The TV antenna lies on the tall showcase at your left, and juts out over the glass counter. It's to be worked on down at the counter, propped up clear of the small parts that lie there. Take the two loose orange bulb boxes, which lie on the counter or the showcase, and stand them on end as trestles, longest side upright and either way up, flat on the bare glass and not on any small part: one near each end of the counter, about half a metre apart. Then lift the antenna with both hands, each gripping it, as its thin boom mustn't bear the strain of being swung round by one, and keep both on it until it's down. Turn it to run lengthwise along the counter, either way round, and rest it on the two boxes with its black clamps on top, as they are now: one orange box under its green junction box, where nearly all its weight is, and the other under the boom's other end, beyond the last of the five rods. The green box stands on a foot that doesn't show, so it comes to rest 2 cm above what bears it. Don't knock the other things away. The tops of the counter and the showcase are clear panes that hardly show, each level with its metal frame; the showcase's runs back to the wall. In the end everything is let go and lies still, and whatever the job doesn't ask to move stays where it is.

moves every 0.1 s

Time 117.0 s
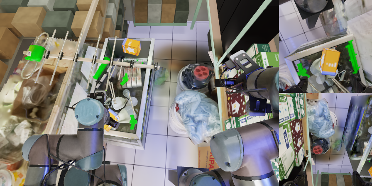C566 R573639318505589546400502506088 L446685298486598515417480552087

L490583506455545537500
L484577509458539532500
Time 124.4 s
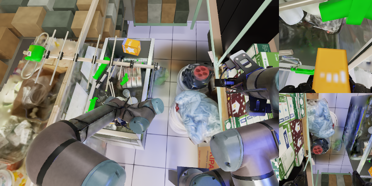C566 R573639318505589546400502506088 L443727313418557503500505400063

L500500500500500500524
L500500500500500500524
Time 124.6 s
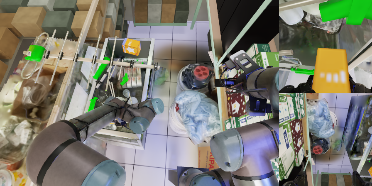C566 R573639318505589546400502506088 L443727313418557503500505400072

L500500500500500500523
L500500500500500500507
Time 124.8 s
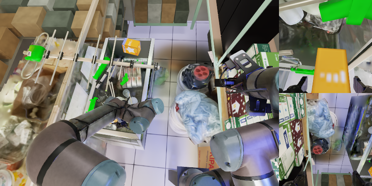C566 R573639318505589546400502506088 L443727313418557503500505400087

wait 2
L503492500
L507484500
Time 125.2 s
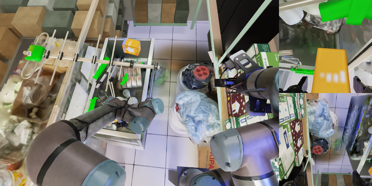C566 R573639318505589546400502506088 L443727313418557503500505400087

L515465501
L523448502
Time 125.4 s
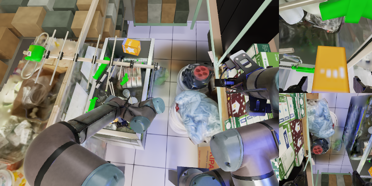C566 R573639318505589546400502506088 L444724313418557503500505400087

L531432508500500498500
L538420514500501497500
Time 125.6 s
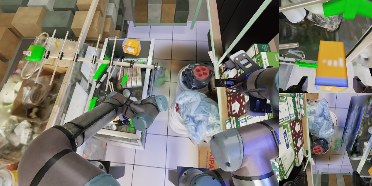C566 R573639318505589546400502506088 L448716313418557503500505400087

L539416523500502495500
L538414531500504494500
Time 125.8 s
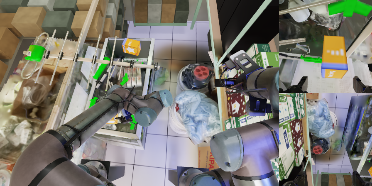C566 R573639318505589546400502506088 L453706316419559503500505400087

L531414544499505492500
L526414555498507490500
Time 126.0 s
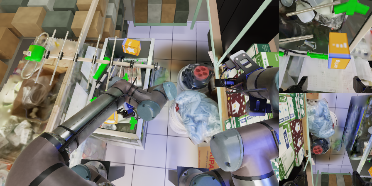C566 R573639318505589546400502506088 L457696321421561504498504400087

L518416567497508489500
L512417575496509488500
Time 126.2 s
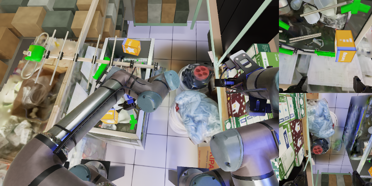C566 R573639318505589546400502506088 L460687329424565506495503400087

L508424584496510487500
L506430590496510487500
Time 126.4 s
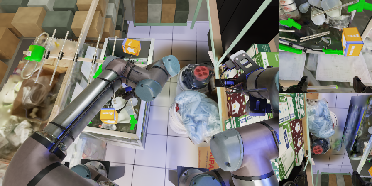C566 R573639318505589546400502506088 L461677338428569508491502400087

L507446598496510488500
L509458604497509489500
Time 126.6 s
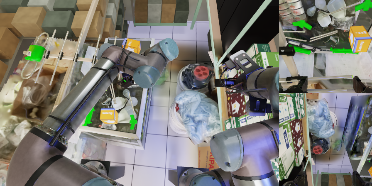C566 R573639318505589546400502506088 L462670350432573510487501401087

L512476609497508491500
L515490611498506493500
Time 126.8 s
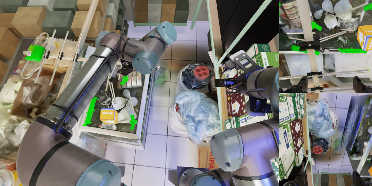C566 R573639318505589546400502506088 L463667359435575511484500401087

L517505611498505495500
L519517610499504496500
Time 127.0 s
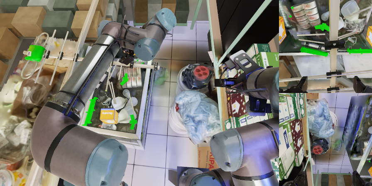C566 R573639318505589546400502506088 L465666376437577512481500402087

L521529607499503497500
L522538603500503498500
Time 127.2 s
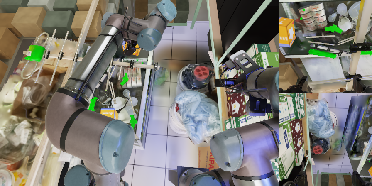C566 R573639318505589546400502506088 L467668386438578512480500402087

L522548597
L522555592
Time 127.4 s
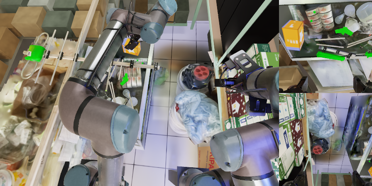C566 R573639318505589546400502506088 L471674401439578513479500402087

L522562584
L521568578
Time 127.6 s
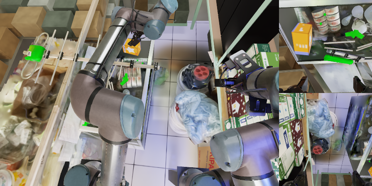C566 R573639318505589546400502506088 L474681411439578514478500402087

L520573569
L520577561500501499500
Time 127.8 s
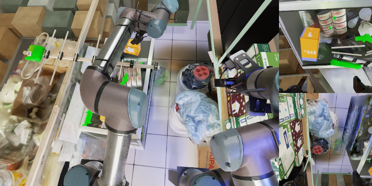C566 R573639318505589546400502506088 L476690420439578514478500402087

L517573550
L515569541
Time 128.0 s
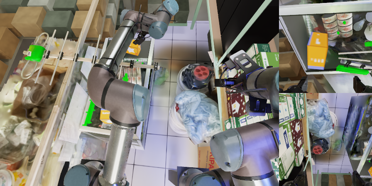C566 R573639318505589546400502506088 L478699427440579514478500403087

L512556530
L509545523
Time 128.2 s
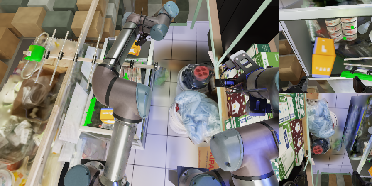C566 R573639318505589546400502506088 L480706431440579514477500403087

L505530514
L503518509
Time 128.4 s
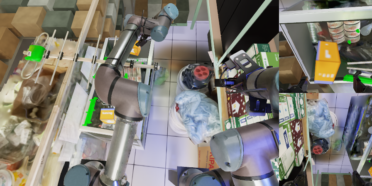C566 R573639318505589546400502506088 L481711433440579514477500403087

L502509505
L501504503
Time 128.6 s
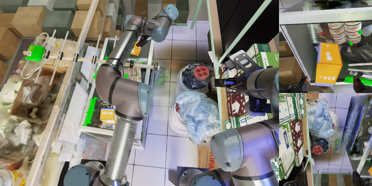C566 R573639318505589546400502506088 L481712433440579514477500403087

L500502501
hold
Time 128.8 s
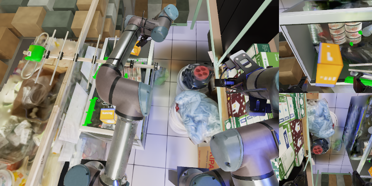C566 R573639318505589546400502506088 L481712433440579514477500403087

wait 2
L498506501
L496511501500501501500
L492521502500502502500
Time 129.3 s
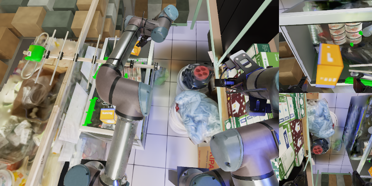C566 R573639318505589546400502506088 L481713434440579514477500403087

L487530503501503503500
L485534504501503504500
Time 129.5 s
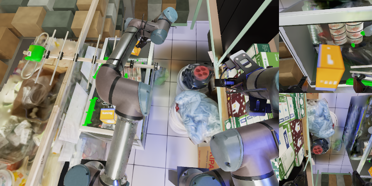C566 R573639318505589546400502506088 L480717434439578515476500403087

L485536504501503504500
L487531504501503504500
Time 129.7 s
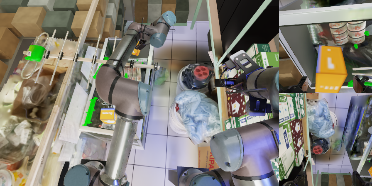C566 R573639318505589546400502506088 L478720434439577516475500403087

L489526503501502503500
L492518502
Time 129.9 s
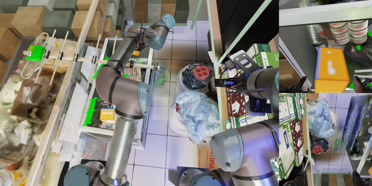C566 R573639318505589546400502506088 L477724435438576517473500404087

L494511501
L496506501500501501460
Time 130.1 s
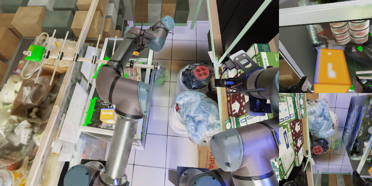C566 R573639318505589546400502506088 L476726435437576518473500404087

L497502500500500501460
L498501500500500501460
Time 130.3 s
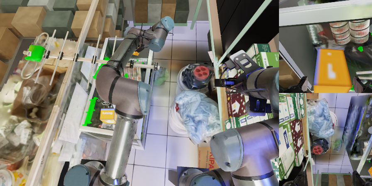C566 R573639318505589546400502506088 L476726435437576518473500404081

hold
L499500500500500500460
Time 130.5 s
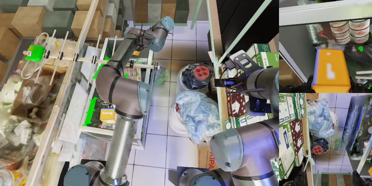C566 R573639318505589546400502506088 L476726435437575518473500404063

L500500500500500500460
L500500500500500500460
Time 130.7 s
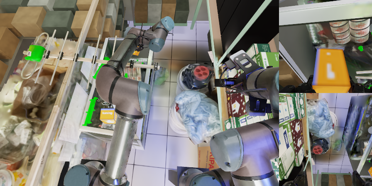C566 R573639318505589546400502506088 L476726435437575518473500404062

L500500500500500500460
L500493500
L500486500499501500490
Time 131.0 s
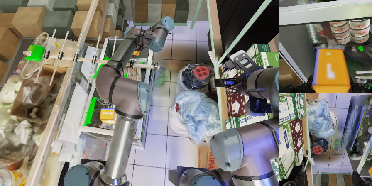C566 R573639318505589546400502506088 L476726435437575518473500404062

L499477500494507500490
L499468501490513501490
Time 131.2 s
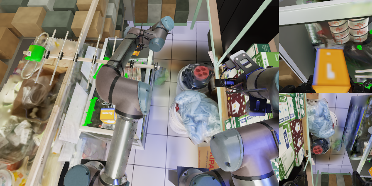C566 R573639318505589546400502506088 L475725435437575517471498404062

L497463503480524502490
L496462504472534503490
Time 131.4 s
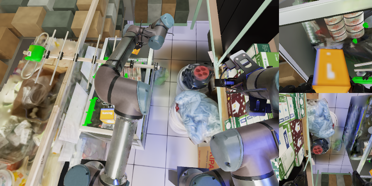C566 R573639318505589546400502506088 L475721435438576517463491407062

L494465505463545504490
L493468505457553504490
